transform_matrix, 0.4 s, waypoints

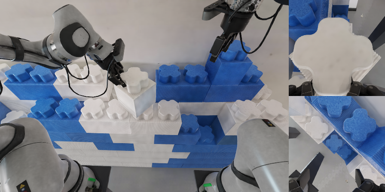R 394 -265 1292, 7 0 -100, 73 -69 5, 89. L 393 126 1152, 4 -46 -89, -100 -6 -1, 56. Camera -106 2 1603, 67 4 -74, 4 -100 -2
right matrix: 0.685 0.725 0.068 0.394 0.727 -0.687 0.004 -0.265 0.050 0.047 -0.998 1.292; gripper: 0.089
left matrix: 0.046 -0.998 0.040 0.393 -0.886 -0.059 -0.460 0.126 0.461 -0.014 -0.887 1.152; gripper: 0.056

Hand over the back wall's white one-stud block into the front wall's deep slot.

right matrix: 0.686 0.723 0.081 0.357 0.717 -0.691 0.093 -0.171 0.123 -0.006 -0.992 1.271; gripper: 0.090
left matrix: -0.294 -0.943 -0.154 0.386 -0.843 0.332 -0.424 0.087 0.451 0.005 -0.892 1.155; gripper: 0.016
